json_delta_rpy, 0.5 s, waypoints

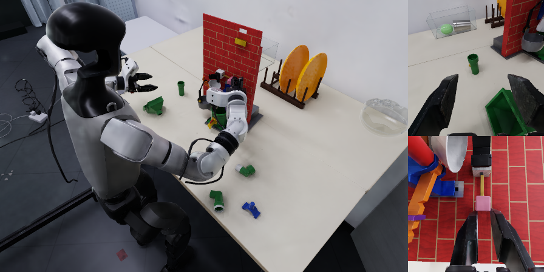R 425 -33 185, 68 73 -2, 2 0 100, 13. L 261 231 119, 95 -19 -26, -23 -96 -13, 60. Camera -118 -534 683, 44 54 -72, 77 -64 0

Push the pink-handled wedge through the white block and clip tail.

{"right": {"position": {"x": -2.1, "y": 15.5, "z": -0.7}, "rotation": {"roll": -0.1, "pitch": 0.1, "yaw": 0.2}, "grip": 0.00}, "left": {"position": {"x": 0.1, "y": 0.1, "z": -0.1}, "rotation": {"roll": 0.0, "pitch": -0.1, "yaw": 0.0}, "grip": 0.71}}
